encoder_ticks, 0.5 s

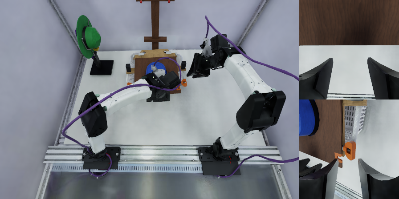R joints 6 97 89 -52 -24 16, 378 -180 192, 41 46 -79, 7 -88 -47, 36. L joints -56 107 93 -58 -27 -53, 268 4 135, 53 3 -85, 4 -100 -1, 63. Camera -117 18 842, 47 4 -88, 0 -100 -4
2119,3152,3064,1457,1770,2225,36,1408,3264,3102,1386,1743,1444,63

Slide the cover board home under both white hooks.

2119,3152,3064,1457,1770,2225,36,1444,3290,3123,1418,1754,1494,64
